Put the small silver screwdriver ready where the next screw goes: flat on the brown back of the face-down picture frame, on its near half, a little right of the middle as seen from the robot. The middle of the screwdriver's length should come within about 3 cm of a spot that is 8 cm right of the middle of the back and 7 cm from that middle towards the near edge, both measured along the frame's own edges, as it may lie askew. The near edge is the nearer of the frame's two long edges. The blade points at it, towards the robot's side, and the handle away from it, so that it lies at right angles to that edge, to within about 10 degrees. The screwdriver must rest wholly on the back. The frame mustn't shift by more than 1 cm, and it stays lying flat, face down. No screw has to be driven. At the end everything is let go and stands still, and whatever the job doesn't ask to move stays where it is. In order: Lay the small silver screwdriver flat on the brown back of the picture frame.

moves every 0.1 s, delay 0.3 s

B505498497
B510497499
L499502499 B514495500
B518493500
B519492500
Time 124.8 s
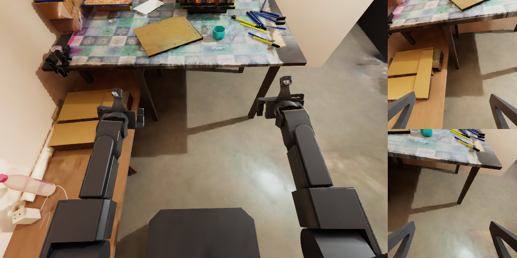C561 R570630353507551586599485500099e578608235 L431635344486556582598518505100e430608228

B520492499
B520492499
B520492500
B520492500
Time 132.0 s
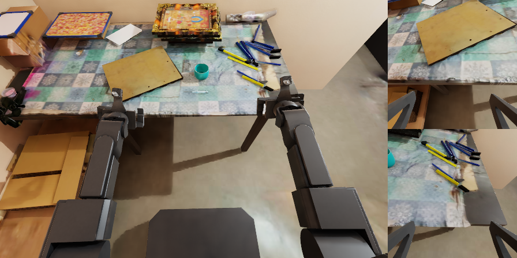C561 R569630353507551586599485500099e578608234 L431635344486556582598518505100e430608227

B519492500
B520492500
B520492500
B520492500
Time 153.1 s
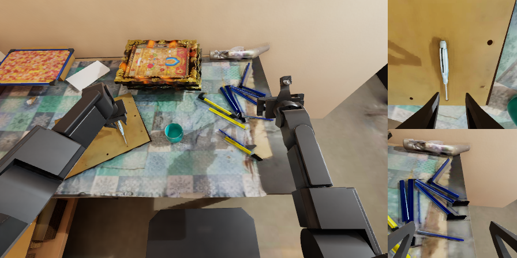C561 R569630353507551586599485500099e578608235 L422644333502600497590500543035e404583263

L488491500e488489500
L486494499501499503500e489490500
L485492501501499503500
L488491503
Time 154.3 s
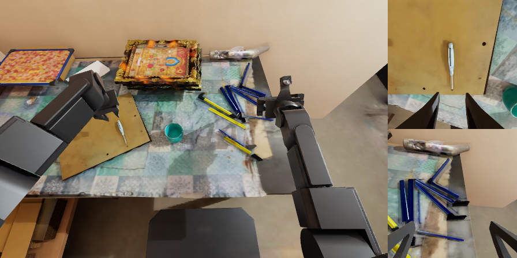C561 R569630353507551586599485500099e578608235 L420636335500600500591500542035e398576264

hold
hold
hold
hold
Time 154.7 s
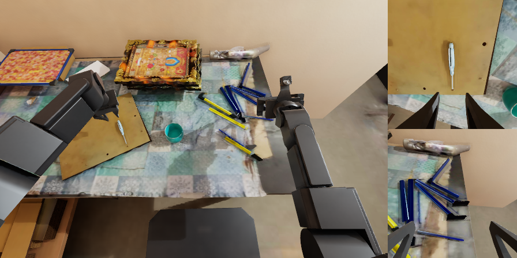C561 R569630353507551586599485500099e578608235 L420636335500600500591500542035e398576264

hold
hold
hold
hold
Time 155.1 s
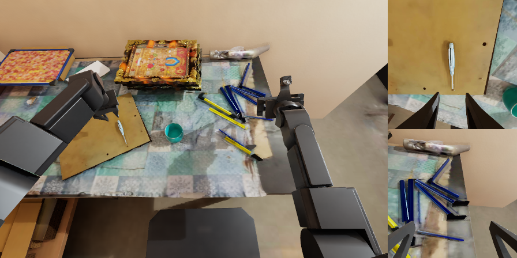C561 R569630353507551586599485500099e578608235 L420636335500600500591500542035e397576264

done
